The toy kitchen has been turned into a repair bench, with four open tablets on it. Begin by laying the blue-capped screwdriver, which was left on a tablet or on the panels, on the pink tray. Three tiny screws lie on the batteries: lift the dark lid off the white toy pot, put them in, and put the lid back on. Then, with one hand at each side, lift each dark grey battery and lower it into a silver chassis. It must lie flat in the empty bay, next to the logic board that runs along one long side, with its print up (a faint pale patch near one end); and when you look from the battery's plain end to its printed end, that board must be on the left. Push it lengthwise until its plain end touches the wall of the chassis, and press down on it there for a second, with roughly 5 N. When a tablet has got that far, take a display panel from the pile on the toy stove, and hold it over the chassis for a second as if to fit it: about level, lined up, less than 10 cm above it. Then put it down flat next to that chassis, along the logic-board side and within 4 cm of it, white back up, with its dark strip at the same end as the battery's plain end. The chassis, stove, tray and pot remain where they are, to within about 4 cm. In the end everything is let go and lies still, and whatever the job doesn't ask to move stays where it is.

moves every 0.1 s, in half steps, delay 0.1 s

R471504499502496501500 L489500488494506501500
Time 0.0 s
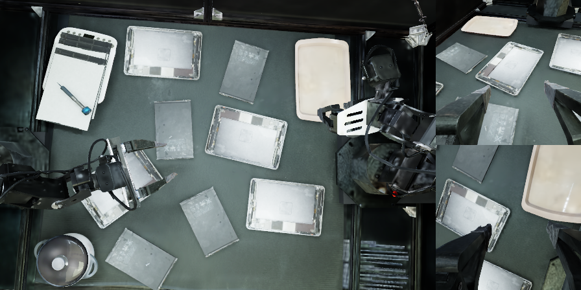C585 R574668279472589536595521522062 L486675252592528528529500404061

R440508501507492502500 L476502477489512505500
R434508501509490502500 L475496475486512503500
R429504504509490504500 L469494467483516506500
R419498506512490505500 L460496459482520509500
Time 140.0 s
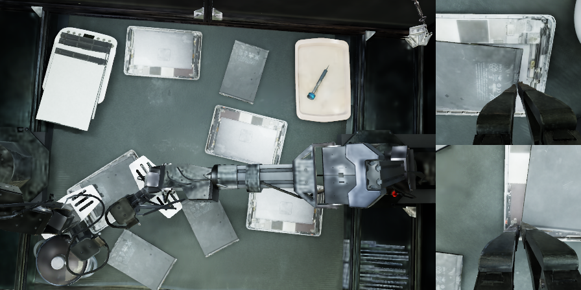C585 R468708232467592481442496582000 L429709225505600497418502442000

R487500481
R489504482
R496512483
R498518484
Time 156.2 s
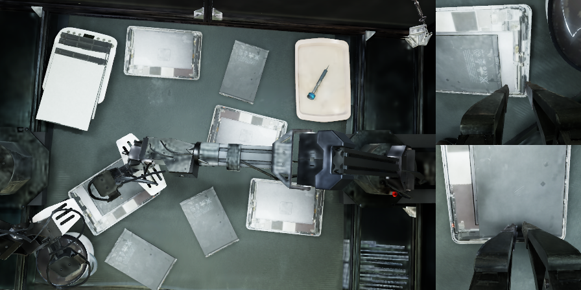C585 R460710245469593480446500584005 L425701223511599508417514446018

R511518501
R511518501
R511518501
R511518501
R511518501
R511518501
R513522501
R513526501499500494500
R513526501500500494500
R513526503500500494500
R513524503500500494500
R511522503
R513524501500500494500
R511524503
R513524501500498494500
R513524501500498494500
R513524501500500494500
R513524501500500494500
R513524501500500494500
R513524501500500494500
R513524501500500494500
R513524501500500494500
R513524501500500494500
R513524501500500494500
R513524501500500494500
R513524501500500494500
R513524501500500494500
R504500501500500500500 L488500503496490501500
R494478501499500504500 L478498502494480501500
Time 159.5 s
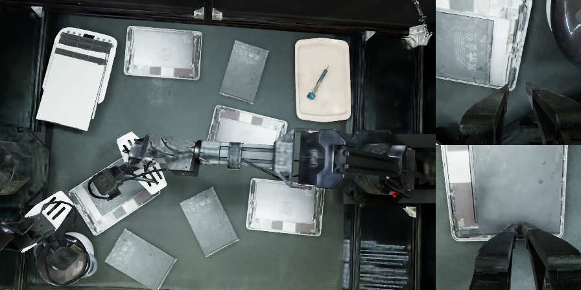C585 R461707246468593481447499585005 L419701223509600503431508428018

R545422474505500513500 L500498508489460505500
R561446466506500507500 L510498508490464502500
R568460458505500505500 L514498507492468502500
R570466453505500505500 L524496504492468502505
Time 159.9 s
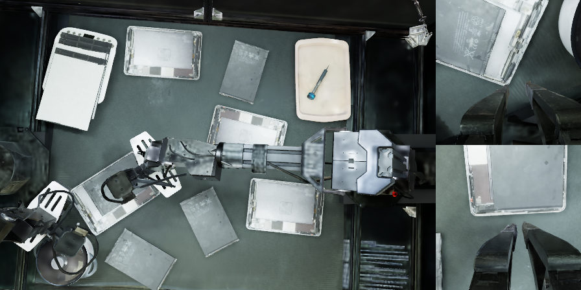C585 R472701244466593484448496585005 L419701225507600499450502414018

R569468455505500505500 L532496502490470502505
R570470457505500503500 L542494502490468501500
R571472457505500503500 L550494502490468501500
R573476454507500502500 L556494500490468501500
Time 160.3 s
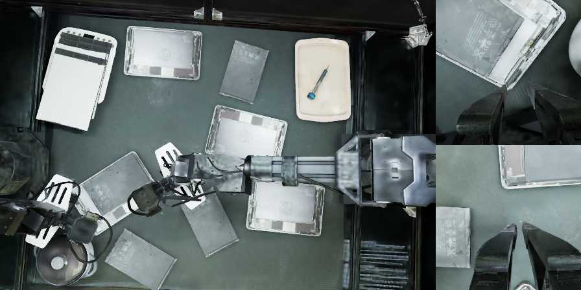C585 R486700239467594488450494586005 L424700226506600495466497406022

R571476455507500502500 L560494501490470501500
R570478453507498502505 L570492500489470499500
R570480453507498502505 L577492503490468501500
R569482453507500502500 L582492504490468501500
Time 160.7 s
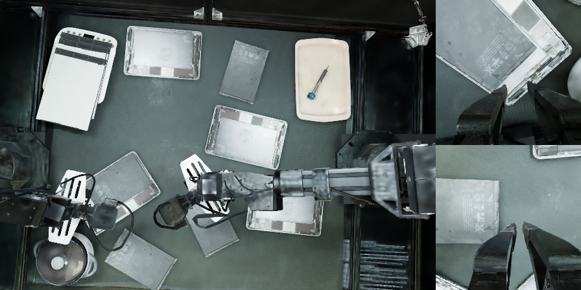C585 R500699233469595493451491587009 L435700226506599490484491402022

R568484450508500500500 L587492502492470500500
R565484448508500500500 L589494502492470500500
R567486448508498500500 L594492503491472498500
R546488461 L569492503493480498500
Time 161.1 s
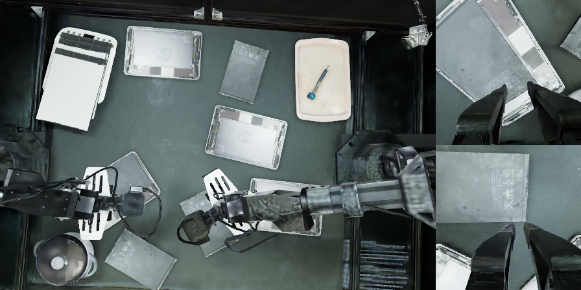C585 R512699227471596498453487587009 L449700226507599487502487401022

R543490458508498498505 L569492503493480498500
R545490451510502498505 L577492503494478500500
R554490438509500496500 L592490505492476500500
R542490448508498498500 L571490504494482500500
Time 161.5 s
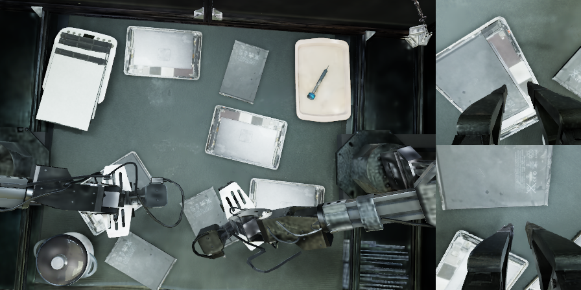C585 R521698220474596504455484588013 L461700226507598484515483402022

R529492445510500498505 L571490504493482498505
R520492435513502495505 L582488504493482498505
R517492421515502494500 L592488505493480498500
R510494433512500497500 L572488506495484497500
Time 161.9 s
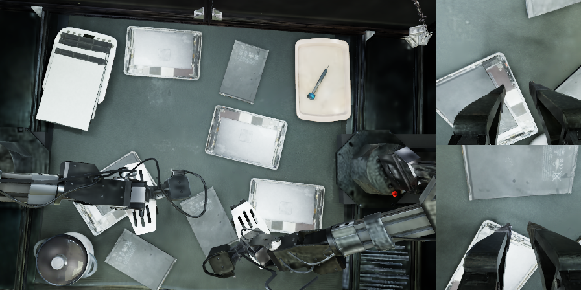C585 R526698211479597512457480588017 L473700227508598482525480405027

R486494438510500498505 L572488506495484497500
R465492435511502495505 L582486504495482497500
R454494427513504495500 L592486505495480497500
R466494439510502498500 L572486506495486497500
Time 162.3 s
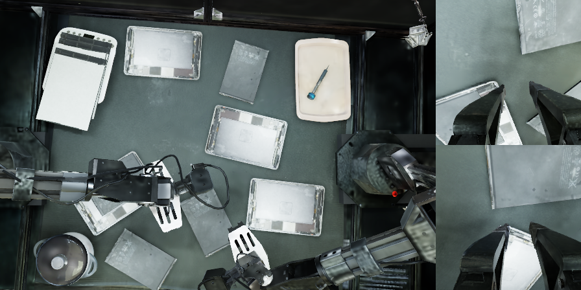C585 R522698201484597521459475587021 L486700227509598480536478409027

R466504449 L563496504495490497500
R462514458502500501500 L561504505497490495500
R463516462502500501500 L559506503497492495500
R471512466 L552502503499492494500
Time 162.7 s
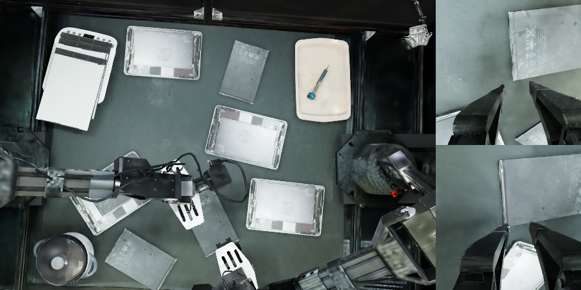C585 R517701197486596523459473587021 L494702227510597479540477411027

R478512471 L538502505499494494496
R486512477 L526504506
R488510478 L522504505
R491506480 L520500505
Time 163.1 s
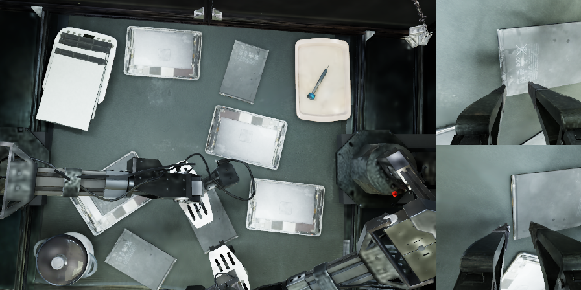C585 R516705195487596524459473587021 L497706226510597479542477412024

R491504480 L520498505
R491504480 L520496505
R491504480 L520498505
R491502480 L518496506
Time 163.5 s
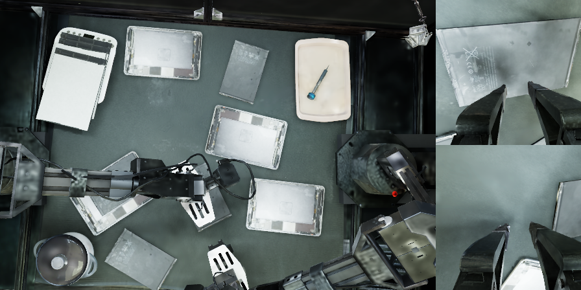C585 R515708195487596524459473587021 L498709226510597479543477412024

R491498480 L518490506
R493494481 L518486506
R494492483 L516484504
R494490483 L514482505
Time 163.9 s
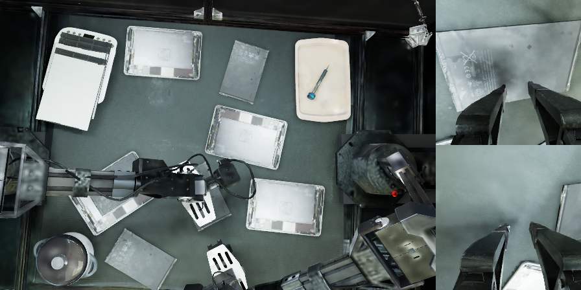C585 R515708195486596524459473587021 L498710226510597479543477413024

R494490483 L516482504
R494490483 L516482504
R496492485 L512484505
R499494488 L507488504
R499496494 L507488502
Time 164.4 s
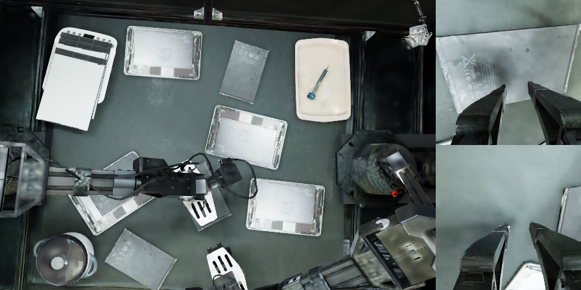C585 R514707193485596523459472587021 L499709227512597479542476413024

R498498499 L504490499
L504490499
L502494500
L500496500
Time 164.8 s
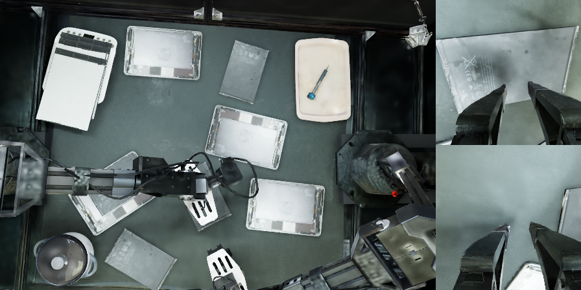C585 R514707192484596523459472587021 L500708227513597479542476413024

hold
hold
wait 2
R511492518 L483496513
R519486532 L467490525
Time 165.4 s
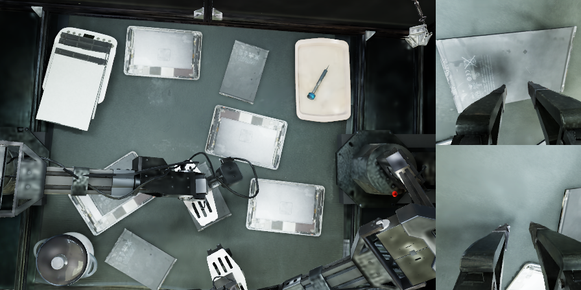C585 R515707193484596523459473587021 L499707228513597479541475412024

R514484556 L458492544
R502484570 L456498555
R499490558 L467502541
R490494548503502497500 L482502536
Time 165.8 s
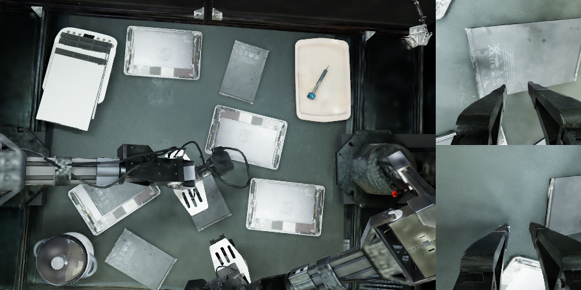C585 R515705201484596523460473587021 L494705235514597479542475413024

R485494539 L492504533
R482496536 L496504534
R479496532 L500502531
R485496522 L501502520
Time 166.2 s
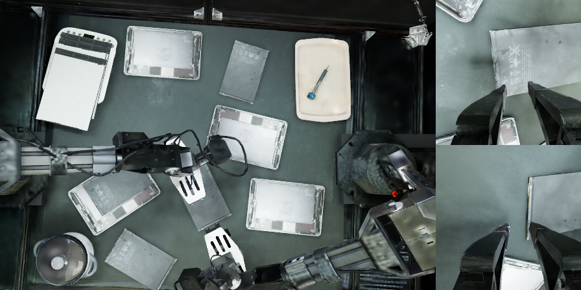C585 R512704206485596524459472587021 L494704241514597479542475413024

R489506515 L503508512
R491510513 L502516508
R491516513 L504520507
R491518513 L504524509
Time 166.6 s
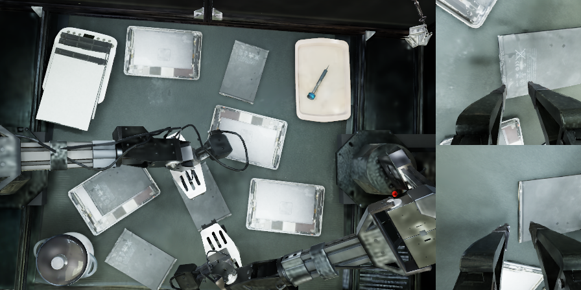C585 R510704207484596523460472587021 L494704242514597479541475412024

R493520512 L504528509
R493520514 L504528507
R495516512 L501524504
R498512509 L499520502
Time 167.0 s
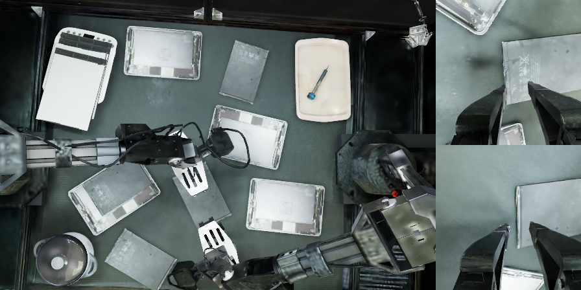C585 R509706208484596523460472587021 L495705244514597479541475413024

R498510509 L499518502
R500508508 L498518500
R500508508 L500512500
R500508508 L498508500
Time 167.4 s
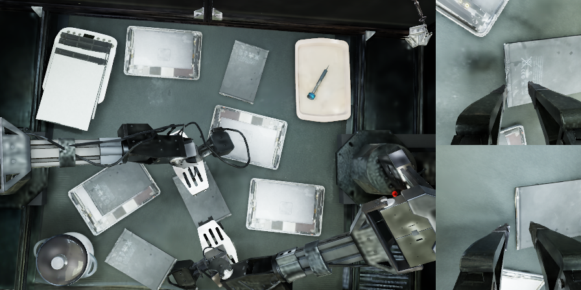C585 R509707209484596524459472587021 L495707244513597479542475413024

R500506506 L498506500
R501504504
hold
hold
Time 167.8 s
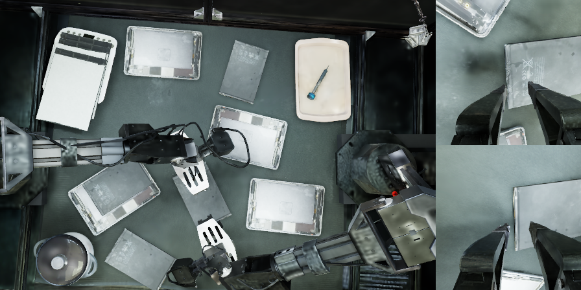C585 R509707209485596524459472587021 L495708244513597479542475413024

hold
R502506501 L498504500500502502500
R503512503501500498500 L496510499
R507516502 L496514499501500504500
R507516504503500495500 L496514499
R507516504 L494514500501500504500
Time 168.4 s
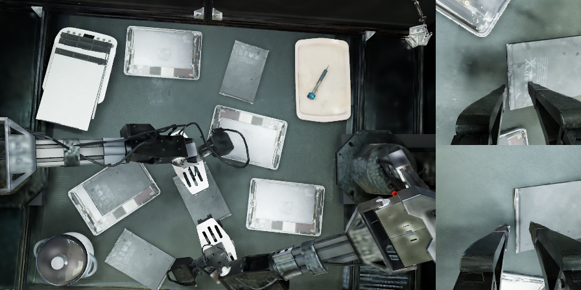C585 R509709209486596524459472587021 L495710244511597479542476412024

R507512502 L496510499
R505510503 L496512499499500504500
R507512502501500498500 L496512499
R507510504 L495510497
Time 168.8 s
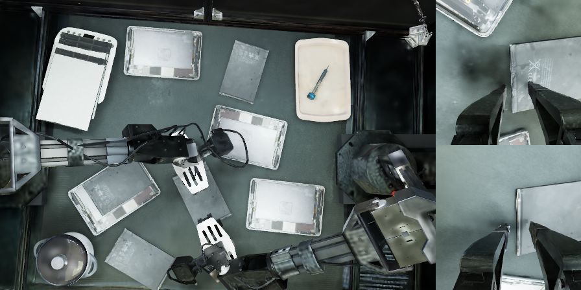C585 R509711210487596525458472586021 L494712244510597479542477412023

R507506502 L498506499
R507504502 L498504500
R507504502 L498506499
R507504502 L498506499
R507504502 L498506499
R507504502 L498504499
R505504503 L498504500
R505504503 L498504500
L498504500
L498504500
L498504500
L498504500
L498504500
L498504500
L498504500
L498504500
L498504500
L498504500
R504506501 L498504500
R505508503501500498500 L498504500
R507508502 L498504500
R507508502 L498504500
R507508502 L498504500
R507508502 L498504500
R507508502 L498504500
R507508502 L498504499
R507508502 L498504500
R507508502 L498504500
R507508502 L498504500
R507508502 L498504500
R507508502 L498504500
R507508502 L498504500
R507508502 L498504500
R501504506 L502502491
R496502507500500500500 L509500485
R496502507 L507500486
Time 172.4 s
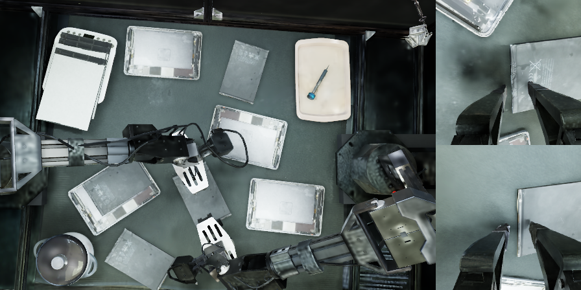C585 R510711210487596525458472586021 L495711244510597479543477413023

R495502512 L505500480500502500500
R494502516 L506500474
R494502516 L506500474
R493502520500506500500 L506498474500504498500
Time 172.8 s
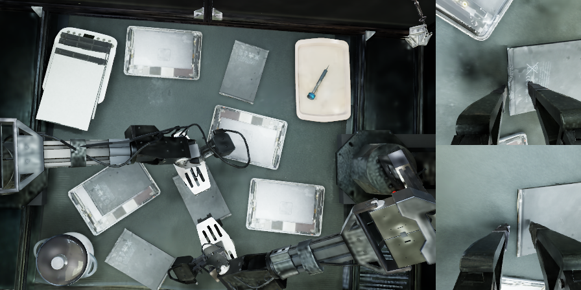C585 R509711210487596525457472586021 L495712243510597479543477413023

R493500522 L503498470
R495500520 L502496468
R493500520 L502496468498506499500
R493498522502506500500 L502496467498506499500
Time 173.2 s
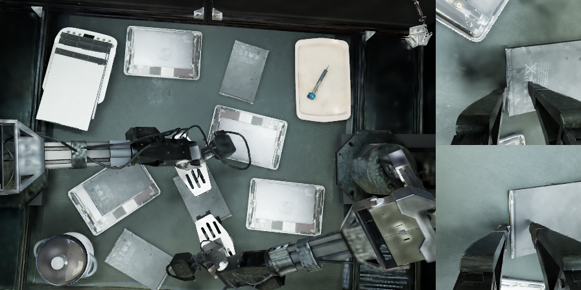C585 R509711211487596525458472586022 L496712243510597479543477413023

R493498522 L502496467
R493498522 L502496467
R493500522 L502496467
R491498521 L502496467
R493500522 L502496468
R493500522 L502496468
R493500520 L502496468
R492500518 L502496468
R492500518 L502496468
R494500518500504502495 L502496468
R492500518500504502495 L502496468
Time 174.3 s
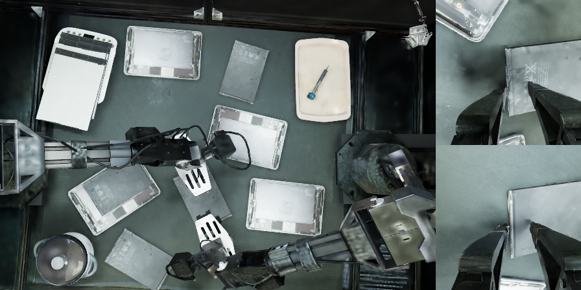C585 R509711211487596525459472587023 L496712243511597479542477413023

R494500518 L502496468
R493500520 L502496467
R493500520 L502496468
R490464517501502504500 L508460469499504496500
R485430512500502506500 L515424469500504492500
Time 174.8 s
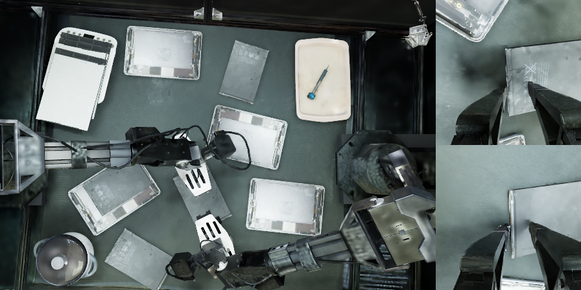C585 R509711212488596525459472587021 L495711243510597479542477412024

R482416525498502509500 L513410470499504490500
R482414536498500509500 L509404471497502488500
R484440564500494506500 L495432489496496493500
R483462562501496506500 L497454488496496493500
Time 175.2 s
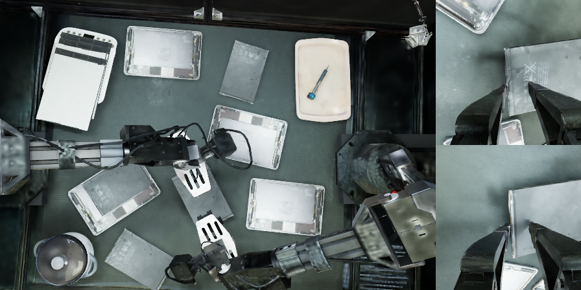C585 R509701213487596524457473586021 L495702244511597480543477413024

R485476553501500506500 L499470482497498495500
R487482538503502505500 L504474468497502495500
R488480532503502505500 L505474462497504495500
R488480532501504506500 L505474462497504495500
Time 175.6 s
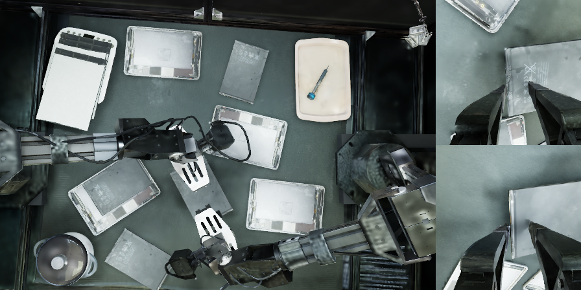C585 R509701216486596524456473585021 L494701247512597481545478414024

R488480532501504506500 L505474462497504495500
R488480532503502505500 L505474462497504495500
R488480532503502505500 L505474462497504495500
R487480530501502506500 L505474462497504495500
R487480530501502506500 L506474459497504495500
R488480532501504506500 L506474459497504495500
R487480530501504506500 L506474459497504495500
R487480530501502506500 L506474459497504495500
R500500500500500500500 L500500500500500500500
hold
L501498496
R496498501 L500496494
R498498499 L500494494
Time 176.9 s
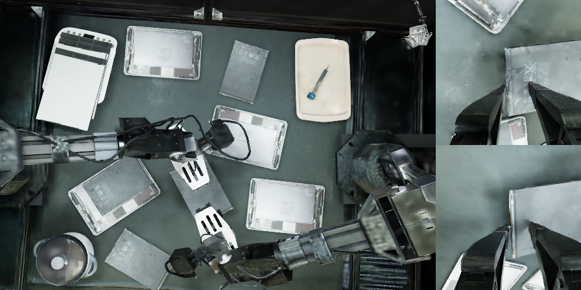C585 R509701217487596524456473585020 L494702247512598481546478414024

R498498499 L500494494
R493492529501494504500 L493488506495498497500
R490484558503490505500 L484480519493494496500
R489476584504490507500 L481472532490492492500
R489474571504494507500 L489470519492494492500
R487478578503492505500 L489478519494490493500
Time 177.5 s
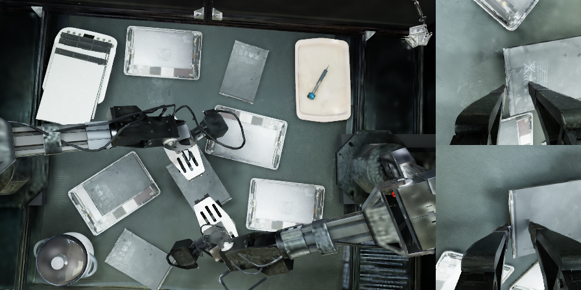C585 R508700225484596524450471582020 L491700255514597478549474417024

R488484588503486505500 L485484522495486495500
R487484594503486505500 L486486526497486495500
R485484601501486506500 L486486533497484495500
R484482605502484508500 L484486533497482495500
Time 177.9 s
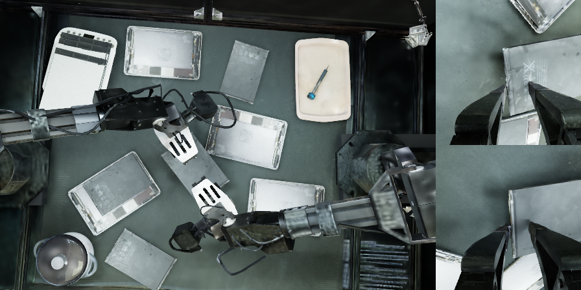C585 R507701235482596522442471576020 L487700262516597480556474422024

R485480595502486508500 L488486524497484497500
R484480597502486508500 L488486526497482495500
R482478600504482507500 L487486528497482495495
R482478591502486510500 L491486523497484495495
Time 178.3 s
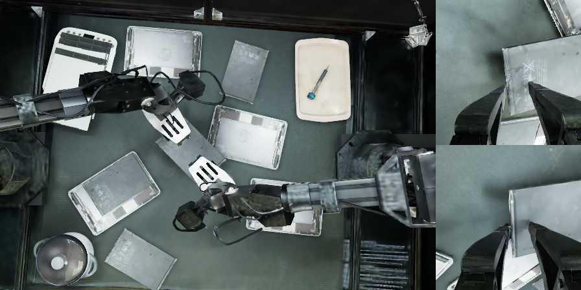C585 R506701250479596520432471567020 L482700274519597482566474430024

R478476592502486510500 L492486525497482495500
R475476593502484510500 L492488527497482495507
R473474586502486510500 L495486522497484495500
R469478589503486512500 L496486524497482495500
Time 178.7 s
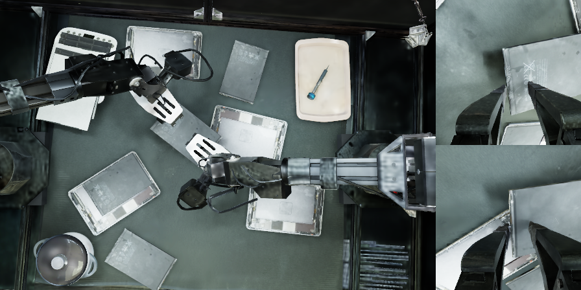C585 R505701262478596518424471559020 L478700283521597484574474438024

R463480590503482512500 L495488528497480495500
R461484582503484512500 L498488525499482494500
R459480583503482512500 L502484531499482494500
R457478583503478512500 L508484537499482494500
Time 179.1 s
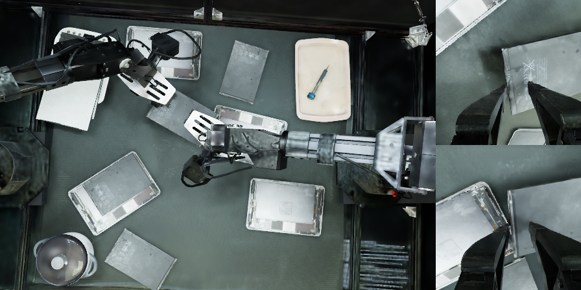C585 R504702274477596516418472550020 L475701291522597486581474447024

R455474576503482514500 L510484532500484492500
R455472576503482514500 L511486536500484494500
R451470575503480514500 L508492539499482494500
R451470564503482514500 L508496533499484494500
